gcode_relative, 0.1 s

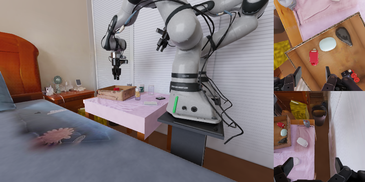R 350 -276 395, 48 -2 -88, -2 -100 1, 89. L 621 24 143, 0 1 -100, -94 34 0, 56. Camera -120 759 234, 56 -80 -19, -82 -57 0

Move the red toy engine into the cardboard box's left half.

T2 G91 G1 X-1.8 Y2.4 Z-0.9 A0.1 B0.0 C0.1 S55.5
